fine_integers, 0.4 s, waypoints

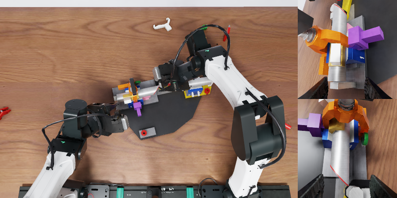R 370 -18 116, -5 72 -70, 96 22 16, 50. L 276 130 107, 59 -57 -58, -77 -18 -61, 40. Camera 41 24 908, 32 0 -95, 0 -100 0
36992,-1831,11550,-14892,-20115,-8075,5031,27632,13046,10653,-19148,19843,-14298,4010

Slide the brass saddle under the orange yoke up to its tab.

36350,-1724,9731,-14932,-19767,-7425,5034,28300,12646,11987,-18400,19723,-14758,3964
